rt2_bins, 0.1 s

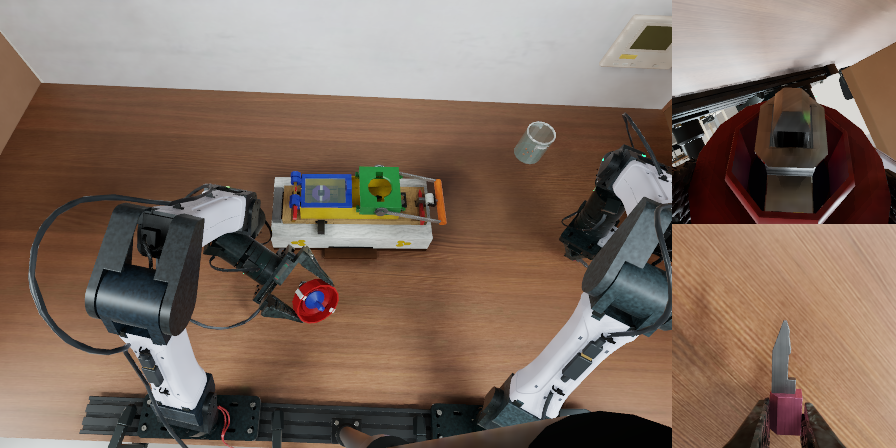R 326 -451 48, -14 -12 -98, -74 67 3, 14. L 192 65 102, -41 -82 -40, 69 -56 45, 79. Camera -32 33 836, 45 0 -89, 3 -100 2

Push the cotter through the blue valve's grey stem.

0 128 128 128 128 127 128 255 128 128 128 128 128 128 147
